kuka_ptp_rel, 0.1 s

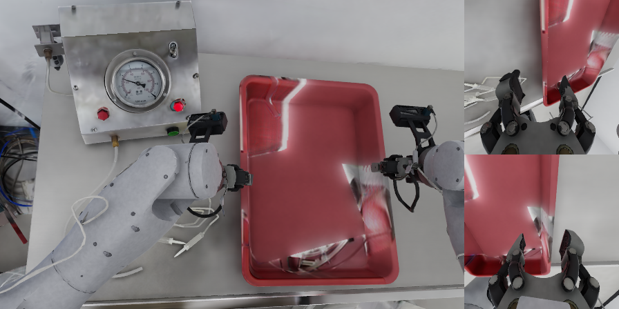R joints -37 -31 57 -80 -30 11 86, 485 -468 131, 24 -4 -97, -5 -100 3, 72. L joints 33 -94 -44 -73 38 46 -78, 462 -114 130, 14 -44 -88, -6 -90 44, 71. Camera 304 14 862, 27 -17 -95, -4 -99 17

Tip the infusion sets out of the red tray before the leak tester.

R: PTP_REL {A1 0.81, A2 0.77, A3 -0.82, A4 -1.77, A5 0.60, A6 1.75, A7 0.09}
R: GRIP(72.8)
L: PTP_REL {A1 -0.45, A2 1.19, A3 0.16, A4 -1.94, A5 0.17, A6 0.85, A7 -1.26}
L: GRIP(72.1)
